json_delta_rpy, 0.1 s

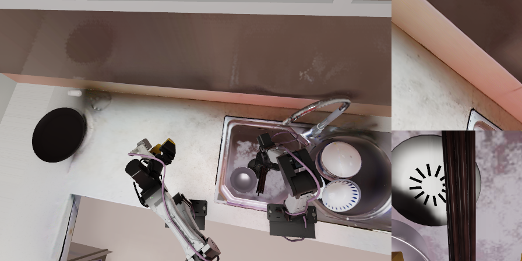R 224 -146 131, -1 1 -100, -21 -98 0, 60. L 232 282 464, 92 -12 -38, 16 -76 63, 68. Camera 2 -2 1373, 30 17 -94, 6 -99 -16

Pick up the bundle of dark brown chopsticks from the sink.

{"right": {"position": {"x": 0.1, "y": 0.2, "z": -13.4}, "rotation": {"roll": -0.1, "pitch": 0.1, "yaw": 0.1}, "grip": 0.65}, "left": {"grip": 0.71}}
